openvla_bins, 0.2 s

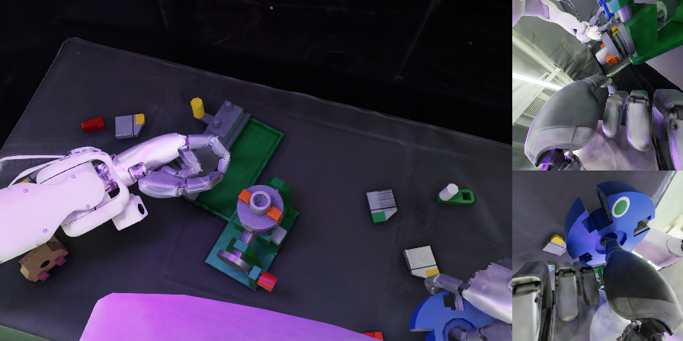R 306 222 685, -24 45 86, 29 88 -38, 51, tips -50 -64 202, -48 -126 203, -21 -75 99, -2 -79 92, 15 -87 82. L -48 3 656, 93 36 7, 28 -82 50, 0, tips -37 93 188, -38 98 190, -20 75 102, 0 77 96, 19 83 84. Camera 796, 0 -40 -92

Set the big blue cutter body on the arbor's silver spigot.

122 122 123 127 127 126 16 128 128 128 128 128 128 128 128 128 128 128 128 128 128 128 125 124 126 132 130 122 0 128 128 128 128 128 128 128 128 128 128 128 128 128 128 128
